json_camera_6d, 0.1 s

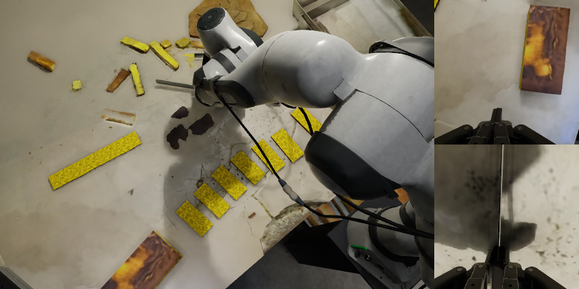R 94 -156 1018, 30 34 89, 11 -94 32, 17. L -363 335 680, 9 16 98, 82 54 -17, 1. Camera 943, 0 -31 -95
{"right": {"position": [0.094, -0.156, 1.018], "rotation": [-0.946, -0.002, 0.323, 0.112, -0.940, 0.323], "gripper": 0.017}, "left": {"position": [-0.363, 0.335, 0.680], "rotation": [0.559, -0.825, 0.084, 0.824, 0.542, -0.168], "gripper": 0.001}}

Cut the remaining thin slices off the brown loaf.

{"right": {"position": [0.095, -0.156, 1.016], "rotation": [-0.947, -0.003, 0.323, 0.113, -0.940, 0.322], "gripper": 0.000}, "left": {"position": [-0.363, 0.335, 0.680], "rotation": [0.558, -0.826, 0.084, 0.825, 0.540, -0.169], "gripper": 0.000}}
